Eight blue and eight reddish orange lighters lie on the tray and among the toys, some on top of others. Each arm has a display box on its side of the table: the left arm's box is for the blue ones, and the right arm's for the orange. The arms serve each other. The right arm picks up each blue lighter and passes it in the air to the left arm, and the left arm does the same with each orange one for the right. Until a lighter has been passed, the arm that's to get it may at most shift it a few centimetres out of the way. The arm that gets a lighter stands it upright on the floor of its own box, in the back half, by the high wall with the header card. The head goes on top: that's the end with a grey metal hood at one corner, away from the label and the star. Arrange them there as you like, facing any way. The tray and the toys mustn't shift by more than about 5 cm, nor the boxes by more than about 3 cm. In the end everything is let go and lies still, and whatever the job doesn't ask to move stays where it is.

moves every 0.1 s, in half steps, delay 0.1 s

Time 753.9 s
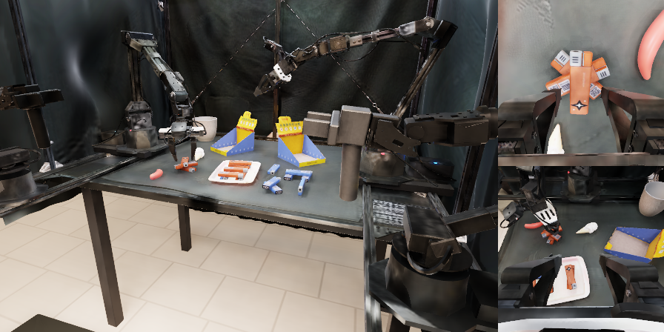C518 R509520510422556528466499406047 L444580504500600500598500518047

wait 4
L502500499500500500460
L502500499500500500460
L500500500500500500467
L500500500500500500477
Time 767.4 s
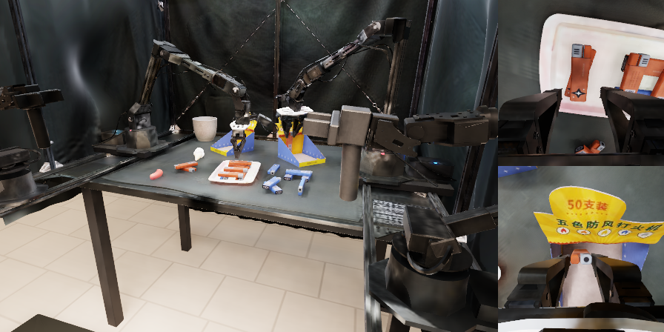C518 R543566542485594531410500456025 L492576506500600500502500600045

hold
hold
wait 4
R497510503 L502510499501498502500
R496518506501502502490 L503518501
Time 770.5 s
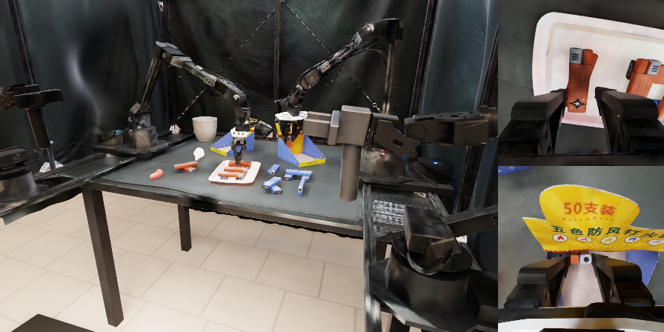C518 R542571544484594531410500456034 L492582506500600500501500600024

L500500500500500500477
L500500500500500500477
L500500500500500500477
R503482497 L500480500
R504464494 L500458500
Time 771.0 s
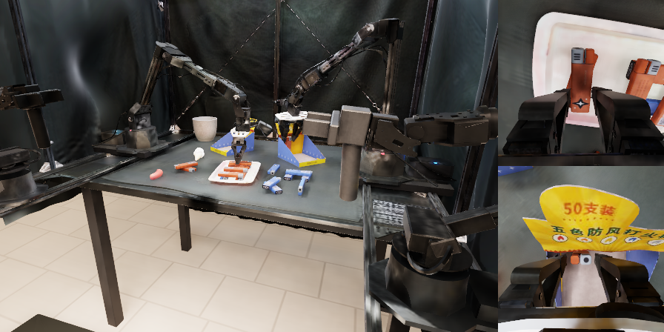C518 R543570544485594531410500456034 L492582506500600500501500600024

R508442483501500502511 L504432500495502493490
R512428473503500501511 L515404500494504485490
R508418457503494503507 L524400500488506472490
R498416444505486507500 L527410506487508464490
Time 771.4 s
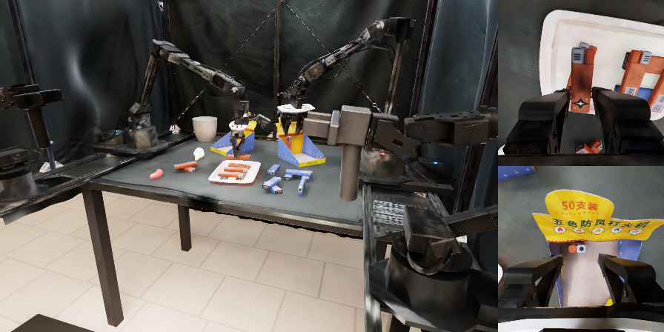C518 R545561541485594532410500457044 L491574506501600499503501600024

R466430452509476511500 L524420511484510459490
R442448462511468515500 L522428516487510460490
R450470476509476511500 L516448513490506472490
R446470480511476515500 L513448514492506471490
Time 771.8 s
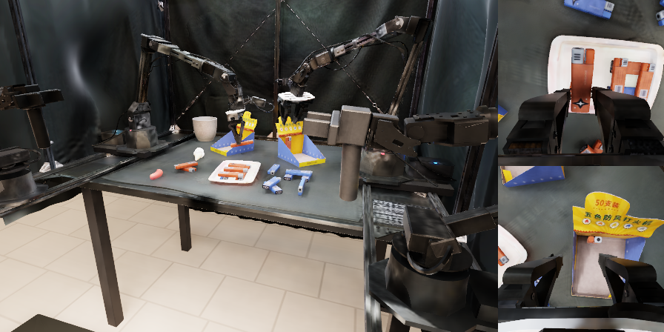C518 R540550534475591534416497446044 L494563507521597491509507599024

R437464480513472516500 L511444515490508467490
R446468480510476513500 L512448512493506473490
R443464474511474515500 L511446515494506470490
R433454472515470520500 L507440517492508466490
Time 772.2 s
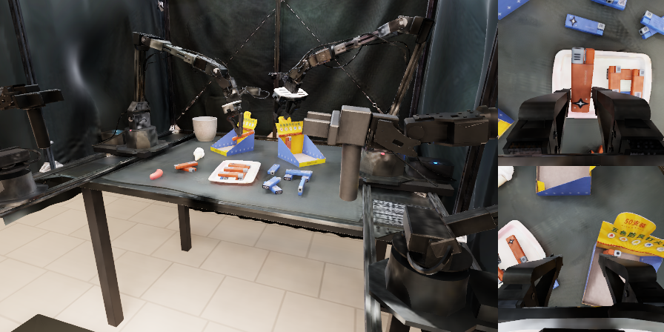C518 R531545531464586535424494435044 L495557509535593486514510599024

R423446464518466523500 L504430520491508460490
R421440458519464524500 L502428521492508457490
R423436453519464524500 L501428522492508457490
R425434452519466524500 L496428521492508457490
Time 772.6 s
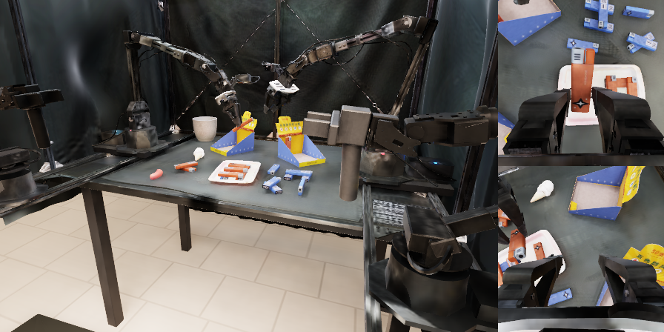C518 R518536525445576534442494419044 L495546511556580479523510597024

R429432448520468526500 L491432526494508457490
R430428445520468526500 L489434524495508459490
R440432447519470524500 L489440520497506462490
R448436451518474523500 L489448520498504466490
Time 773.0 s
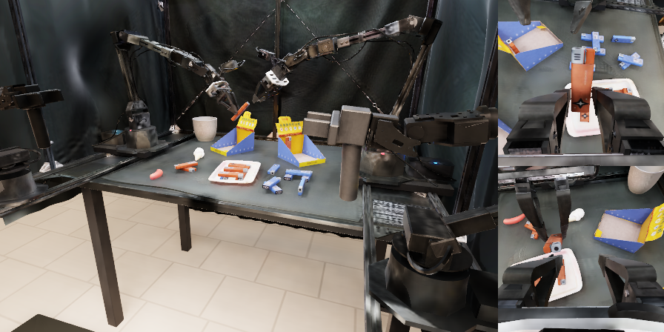C518 R506525517429563530459497409044 L492535515572564473529507595024

R469460468511484515500 L494466511499502478490
R484478483503492507500 L500484509498500490490
R492490492 L502494506
R496492495 L504496505
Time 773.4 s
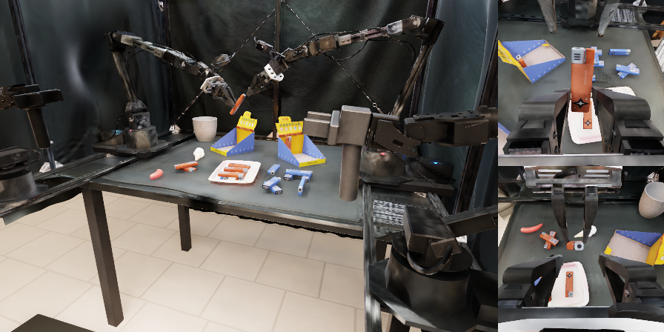C518 R503521513423558528465499406044 L491532516576558472531505595024

R496496495 L506496504
R497496497 L506496504
R497496497 L506496504
R497496497 L503496503
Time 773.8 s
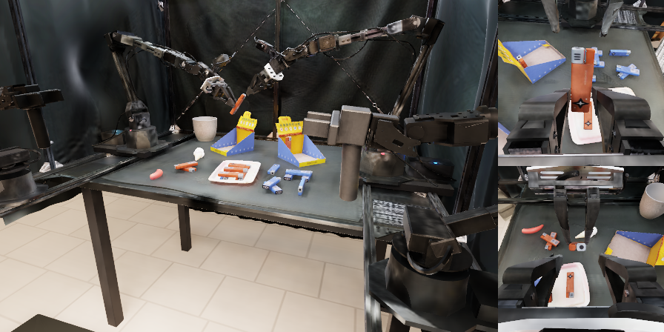C518 R503520513423558528465499406044 L491532516577558472531505595024

R499498498
hold
hold
hold
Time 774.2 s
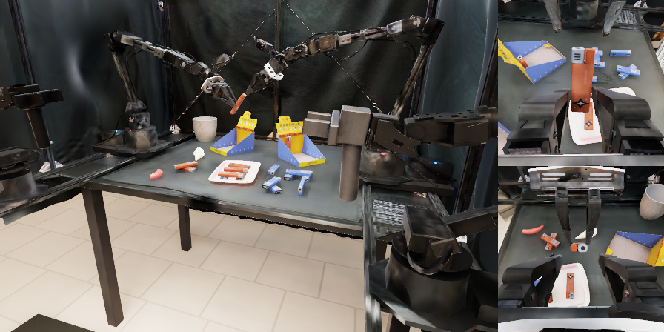C518 R503520513423557528465499406044 L491532517577557472531505595024

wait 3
L501496497
hold
L528478490
L555456481
L543468484
L520490491
L506502498
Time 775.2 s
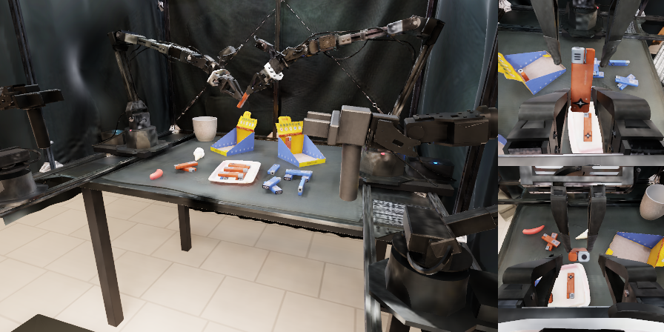C518 R502520513423557528466499406044 L498525514578557472531505595024

L502506499
L502506499
L502506499
hold
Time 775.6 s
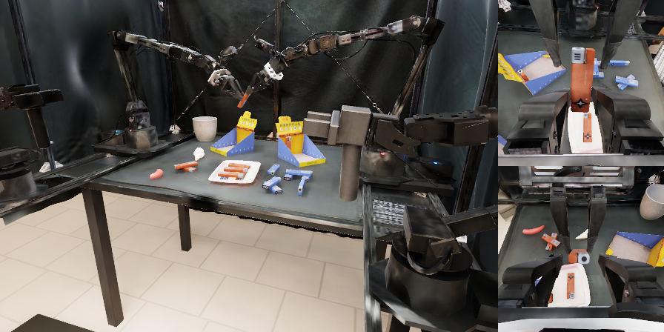C518 R502520513423557528466499406044 L498526514577557472531505595024

hold
hold
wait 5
R499502498500500500460
R500502500500502500460
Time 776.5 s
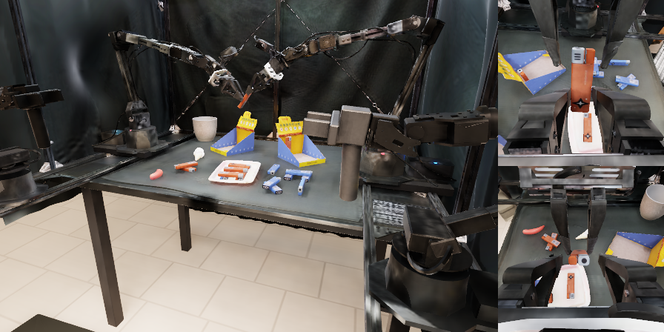C518 R502520513423557528466499406031 L498526514577557472531505595024

R500502500502500499469
R501502502500500500476
R500502500500500500476
R501502502500502500476
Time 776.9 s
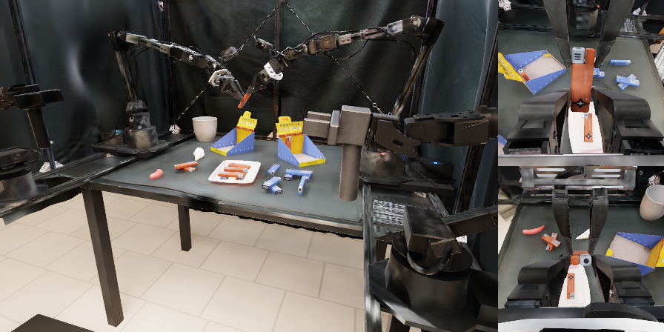C518 R502520513423557528466499406024 L499526514577557472530505595024

L499500498500500500523
L499500498500500500523
L499500498498500501519
hold
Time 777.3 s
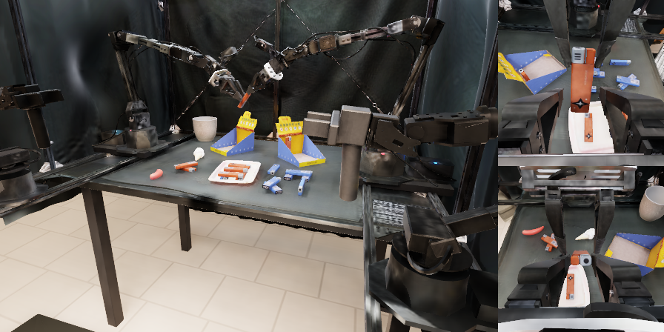C518 R502519513423557528465499406024 L499526514577557472530505595043

hold
hold
hold
R524488496 L478486505501500502500
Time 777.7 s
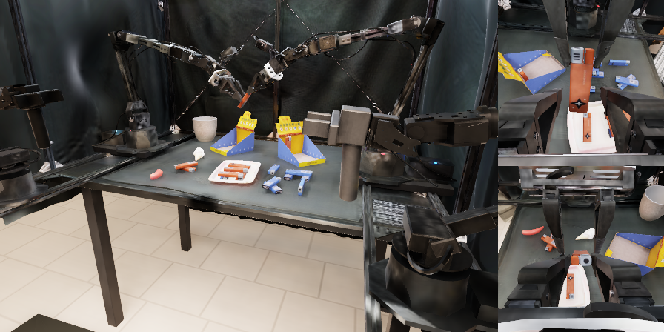C518 R502520513423557528465499406025 L498526514577557472530506595045

R547478493498502496490 L458476509500500504500
R558496512494510492490 L466490497500500515500
R559522535492518486490 L482518479500500524500
R553538547490520482490 L496532471500500526500
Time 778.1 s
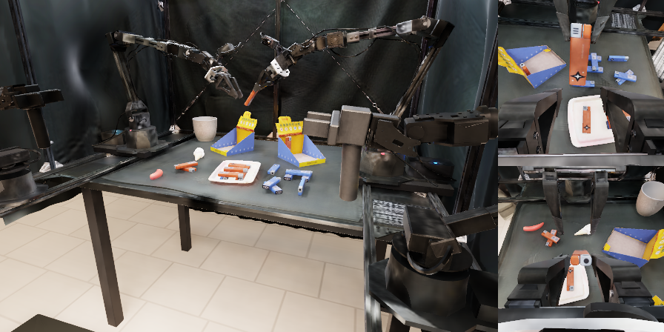C518 R509518513425559529463498407025 L494524515574562473530507595045

R551544548488522483490 L503542466501498528496
R551548548488524483490 L506546465502496530500
R549550548488524483490 L506546465502498530500
R551552548488524481490 L506548463505498531500
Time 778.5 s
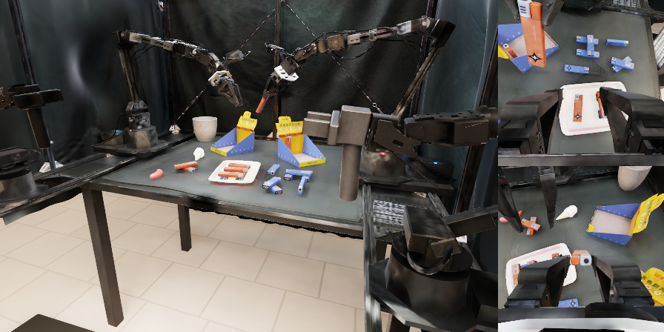C518 R519526522437569535448496414025 L495533509561575475527511596042

R555556546486524482490 L503548462505496531500
R553552542487522484490 L499546463504496529500
R557552541486524482490 L497548464506496528500
R562552538484526483490 L496550467506496530500
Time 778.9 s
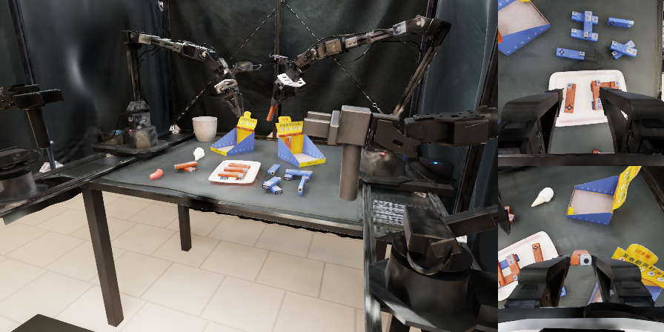C518 R528534529449577538437495423025 L496541503547586478522513597042

R559548535487524484490 L495546467507496527500
R562546532487524484490 L492546466507496527500
R566546530486526482490 L489550465508494529500
R561544526487522484490 L488544468509494526500
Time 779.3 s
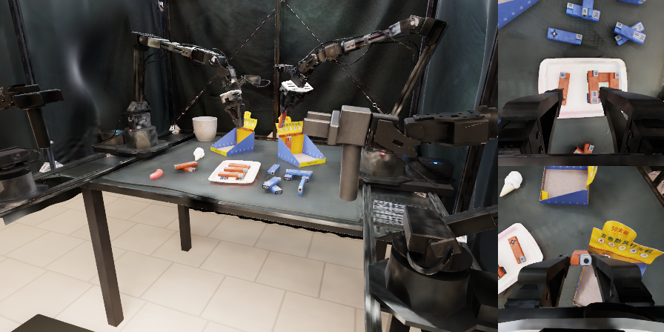C518 R537540534460583538427495432025 L496550499533593483518511598042

R565544524485524485490 L483546470509496526500
R570546522485526485490 L480548469512494528500
R564542518485524485490 L481542471510494524500
R550552524487520486490 L479540472512496523500
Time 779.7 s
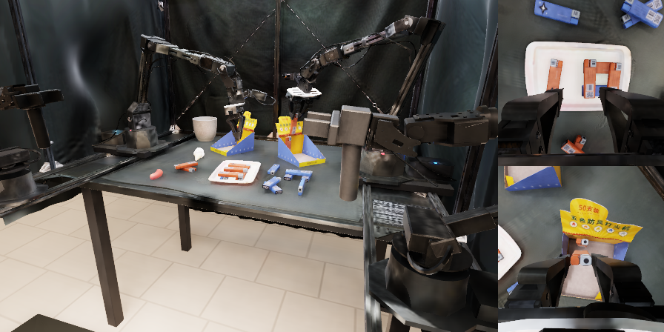C518 R548547538473589536417497444025 L494559494517598490512508599042

R539558529488518488490 L479540476511496521500
R532558530490516491490 L480536480511496519500
R526546524492514492490 L484528483509496516500
R515538520496508495490 L488524488505496511500
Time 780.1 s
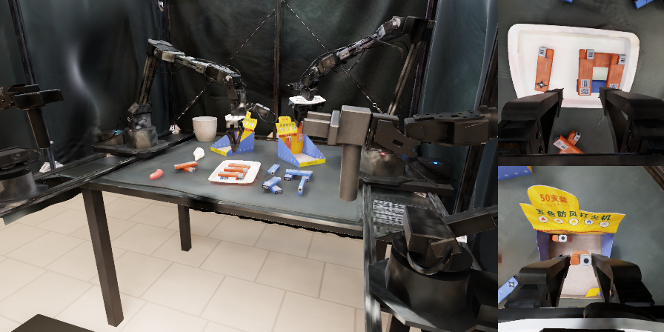C518 R554556543482593532411499454025 L491567490505600498509502600042

R505534517 L490520491502498506500
R501530517 L493518494
R502524514 L494514496
R503522512 L492512497
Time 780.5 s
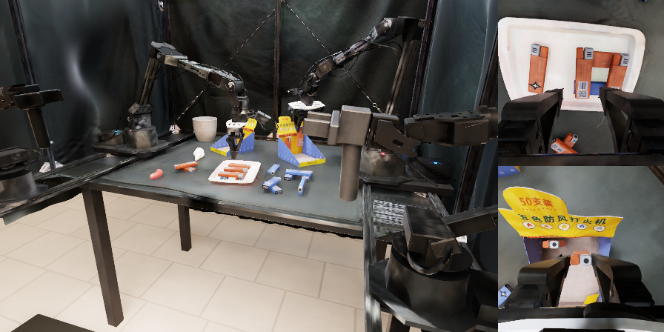C518 R555561546483593532410499456025 L491572489502600499509501600042

R502520510 L488514498502498504500
R502518510 L487516499
R502518510 L487516499
R504516509 L487510499
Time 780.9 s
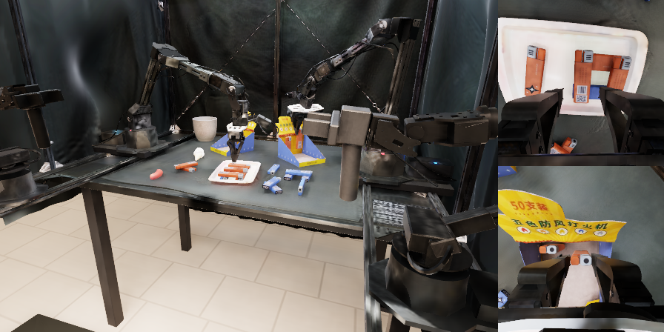C518 R554564547483593532410499456025 L491574489501600499508501600042

R504512505 L487506499
R505506502 L485502500
R504504500 L486502502
R504504500 L487498499
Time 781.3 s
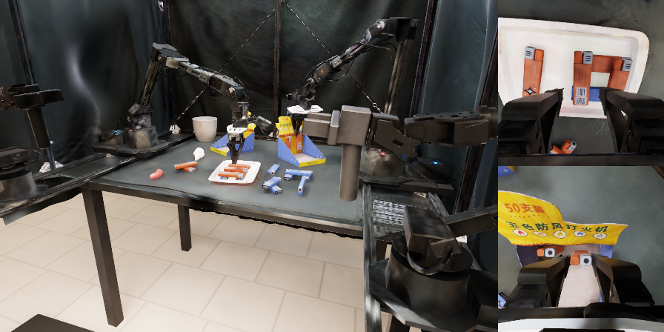C518 R554565548483593532410499456025 L491576489501600499508501600042

R504504500 L487498499
R507504501 L491498500
R504502500 L494496501
L498492501
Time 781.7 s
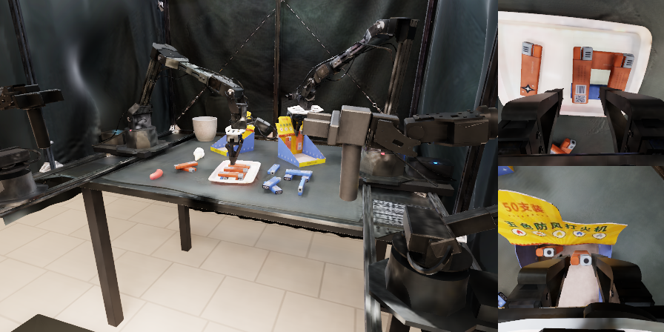C518 R554565548484593532410499456025 L489577489500600500508500600042

L500492500
L502490499
L502492499
L502494499
L503496501
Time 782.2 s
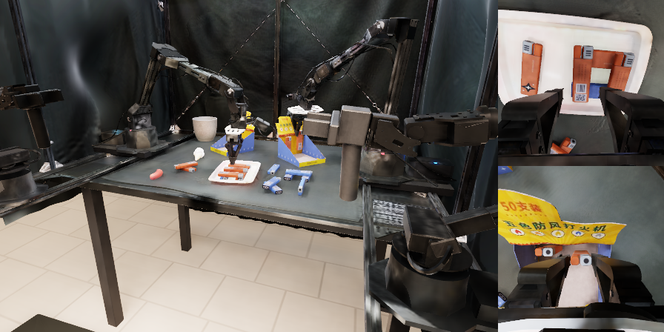C518 R554565548484594531410499456025 L489576489500600500508500600042

hold
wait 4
R499512503497502499490 L502510499500498500500
R498522505 L502518499500494500500
R497522508 L500524500501494502500
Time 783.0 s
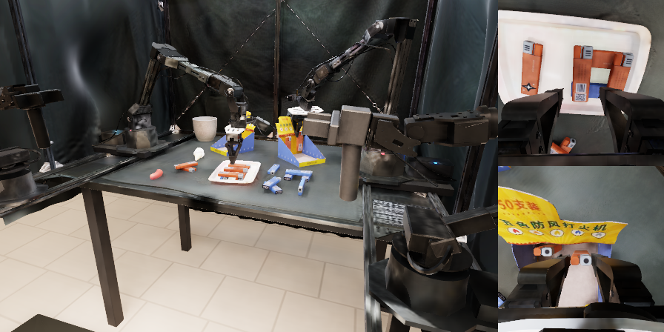C518 R555567548485594530410500456025 L489576489500600499507501600042

R497512508 L496524502
R496508506 L495530504
R496506506 L495536504
R496508506 L495540504
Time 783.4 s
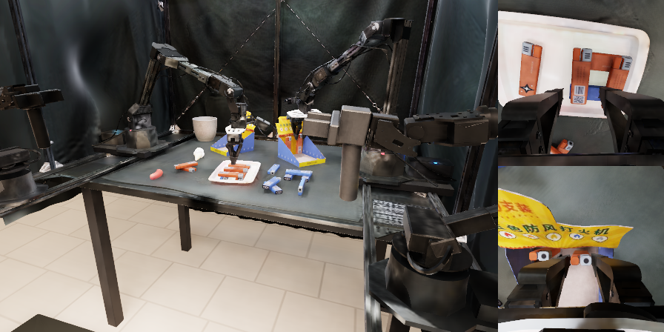C518 R554569549485594530410500456025 L490576488501600499505501600042

R497506508 L495542504
R497504508 L493540505
R496500506 L493534505
R495496504 L493528505
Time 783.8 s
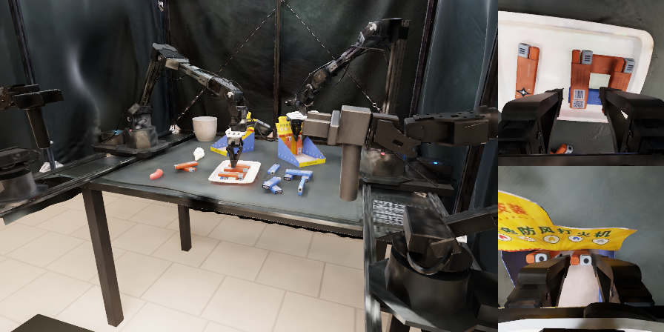C518 R554571549485594530410500456025 L490579488501600499505501600042

R495498504 L493528505504498505500
R495498504 L493524505
R495496504 L495518504
R497496503 L498510501
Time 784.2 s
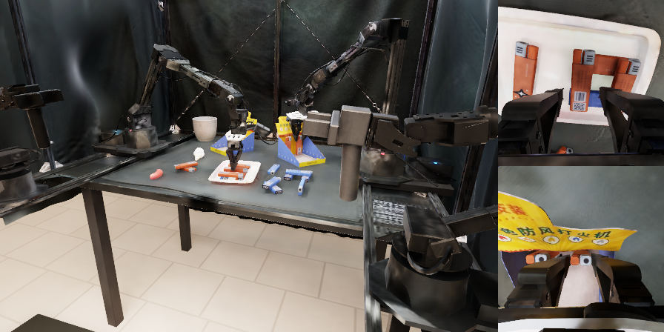C518 R554571549485594530410500456025 L489582488500600500504500600042

R497498503 L498506501
R497498503
R497498503
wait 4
R500498500501500502514 L500500500500500500460
